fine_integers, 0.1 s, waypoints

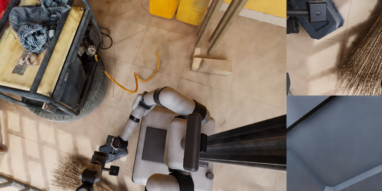R 335 21 39, -2 -2 -100, 100 -8 -2, 89. L 367 156 315, 4 -4 -100, 3 100 -4, 89. Camera 151 62 1335, 5 -30 -95, -99 -16 0
33496,2119,3902,-23037,-21351,389,8936,36658,15650,31494,403,30962,-562,8937

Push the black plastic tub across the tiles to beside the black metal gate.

33786,3006,3806,-23040,-21423,130,8960,36658,15650,31494,403,30962,-561,8937
